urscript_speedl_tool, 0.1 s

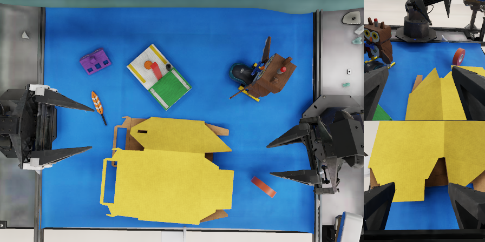R 211 501 -75, -83 52 -20, -1 34 94, 55. L -183 431 -6, 100 7 -3, -3 -5 -100, 64. Camera 722, 0 100 2, 100 0 0

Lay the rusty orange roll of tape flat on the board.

speedl(in_tool([-0.082, -0.041, 0.030, -0.08, -0.61, 0.36]), a=5) # right
rq_move(65) # right
speedl(in_tool([0.000, 0.000, 0.000, 0.00, 0.00, 0.00]), a=5) # left
rq_move(0) # left
